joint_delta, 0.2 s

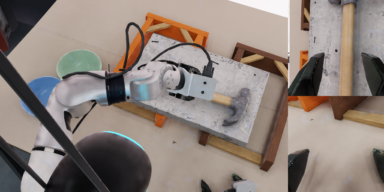R joints 4 -25 -6 -9 24 16 41, 265 -145 21, 70 65 -30, 61 -76 -21, 82. L joints -108 37 -80 14 -36 47 -32, 407 -10 169, 54 -37 -76, -83 -6 -56, 48. Camera -99 -105 893, 49 23 -84, 42 -91 0

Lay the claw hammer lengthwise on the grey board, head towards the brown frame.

L479523512456485527492501
